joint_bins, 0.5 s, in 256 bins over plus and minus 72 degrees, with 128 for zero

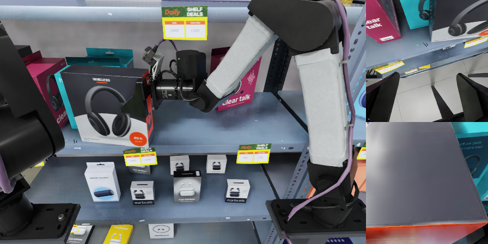R joints 46 114 54 56 -32 -2, 298 124 138, 21 97 -7, 98 -21 0, 87. L joints 56 39 45 -70 56 59, 170 341 201, 82 -26 -51, -30 -95 0, 86. Camera -256 -4 424, 84 -3 -55, -3 -100 1

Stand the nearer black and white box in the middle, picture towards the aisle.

128 128 128 128 128 129 255 128 128 128 128 128 128 255
